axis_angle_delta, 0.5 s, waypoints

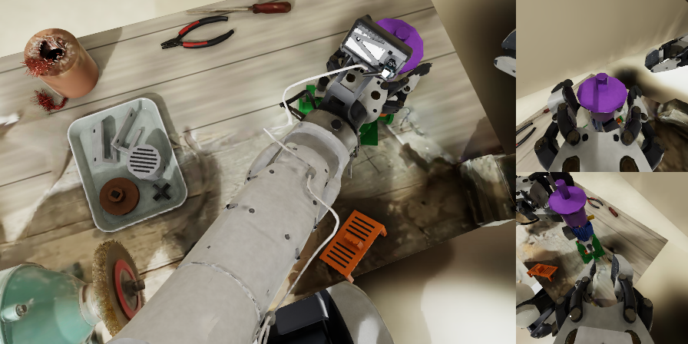R 490 -335 251, 63 59 -50, 68 -73 -1, 28. L 542 -174 261, 58 -81 -1, -81 -58 0, 90. Camera 344 107 703, 19 -11 -98, -31 -95 4

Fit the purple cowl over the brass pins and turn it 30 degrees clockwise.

right position: 0.0 0.0 0.0; rotation: -0.44 0.76 -0.47 0.9
left position: 0.1 0.1 -0.1; rotation: 0.54 0.22 -0.81 0.3; gripper: 10.2
